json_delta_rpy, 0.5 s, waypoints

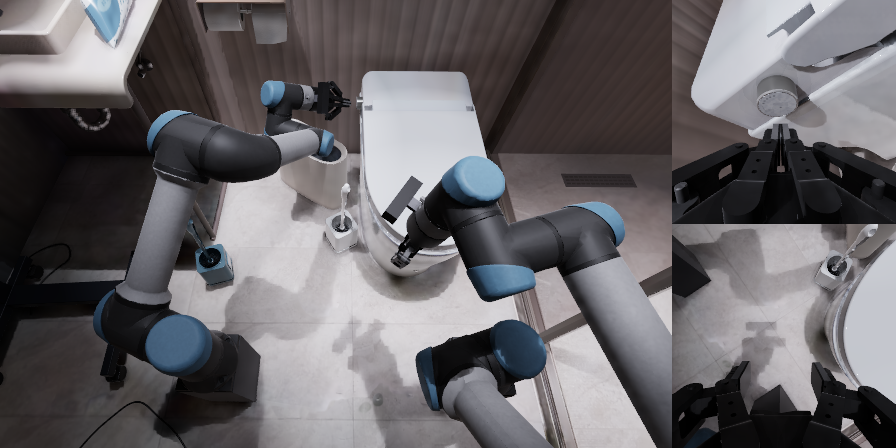R 179 -118 609, 12 17 -98, 82 -57 0, 55. L 820 1 428, 41 -77 -48, -71 6 -71, 1. Camera -160 20 1291, 50 1 -86, 1 -100 0

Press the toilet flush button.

{"right": {"position": {"x": -0.3, "y": -0.4, "z": 0.1}, "rotation": {"roll": 0.0, "pitch": -0.1, "yaw": -0.1}}, "left": {"position": {"x": 0.9, "y": -16.8, "z": 1.6}, "rotation": {"roll": 0.4, "pitch": -0.4, "yaw": -0.4}, "grip": 0.00}}
